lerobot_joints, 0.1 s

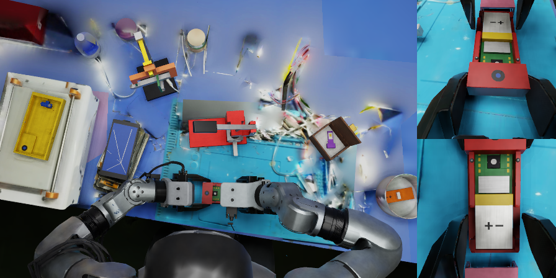R joints -40 -55 58 -40 16 57 33, 151 -67 22, 0 43 -91, 100 -2 0, 47. L joints -22 52 -55 -1 -19 -12 -36, 150 9 12, 1 -90 -44, -100 0 -2, 50. Camera 159 8 873, 14 0 -99, 4 -100 1
{"right_j1.pos": -39.8, "right_j2.pos": -54.6, "right_j3.pos": 58.4, "right_j4.pos": -39.8, "right_j5.pos": 16.4, "right_j6.pos": 57.4, "right_j7.pos": 33.3, "right_grip.pos": 58, "left_j1.pos": -21.5, "left_j2.pos": 51.8, "left_j3.pos": -54.6, "left_j4.pos": -1.3, "left_j5.pos": -19.2, "left_j6.pos": -12.3, "left_j7.pos": -36.2, "left_grip.pos": 61}

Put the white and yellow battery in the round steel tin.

{"right_j1.pos": -39.3, "right_j2.pos": -54.7, "right_j3.pos": 58.3, "right_j4.pos": -39.6, "right_j5.pos": 16.4, "right_j6.pos": 57.1, "right_j7.pos": 33.1, "right_grip.pos": 53, "left_j1.pos": -21.5, "left_j2.pos": 51.8, "left_j3.pos": -54.6, "left_j4.pos": -1.3, "left_j5.pos": -19.2, "left_j6.pos": -12.3, "left_j7.pos": -36.2, "left_grip.pos": 42}
